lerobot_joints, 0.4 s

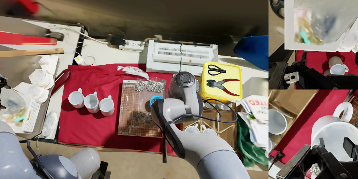R joints 22 -15 -1 -145 -2 131 -24, 409 -97 211, 2 -2 -100, -73 68 -3, 42. L joints 48 -23 10 -130 4 107 132, 219 622 350, 0 0 -100, 97 25 0, 88. Camera 70 6 1212, 35 9 -93, 25 -97 0
{"right_j1.pos": 21.7, "right_j2.pos": -15.1, "right_j3.pos": -0.6, "right_j4.pos": -144.7, "right_j5.pos": -2.1, "right_j6.pos": 130.9, "right_j7.pos": -24.3, "right_grip.pos": 48, "left_j1.pos": 47.5, "left_j2.pos": -23.1, "left_j3.pos": 10.2, "left_j4.pos": -130.1, "left_j5.pos": 3.6, "left_j6.pos": 106.7, "left_j7.pos": 131.8, "left_grip.pos": 100}

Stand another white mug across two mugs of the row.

{"right_j1.pos": 27.7, "right_j2.pos": -8.3, "right_j3.pos": 1.4, "right_j4.pos": -138.2, "right_j5.pos": 0.8, "right_j6.pos": 130.3, "right_j7.pos": -41.1, "right_grip.pos": 73, "left_j1.pos": 47.6, "left_j2.pos": -23.1, "left_j3.pos": 10.2, "left_j4.pos": -130.1, "left_j5.pos": 3.6, "left_j6.pos": 106.7, "left_j7.pos": 131.8, "left_grip.pos": 100}
